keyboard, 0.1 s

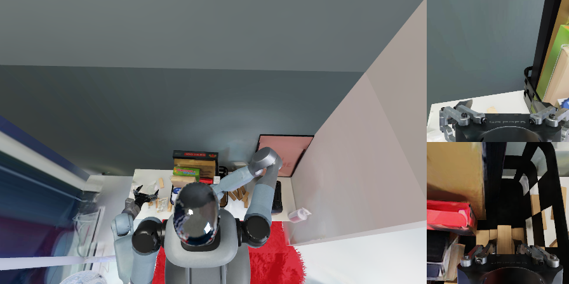R 33 1408 422, 10 94 33, 99 -8 -7, 25. L -391 1221 382, 19 57 80, 97 1 -24, 104. Camera 1445, -1 87 50, 100 1 0

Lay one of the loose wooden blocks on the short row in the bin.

R> z13
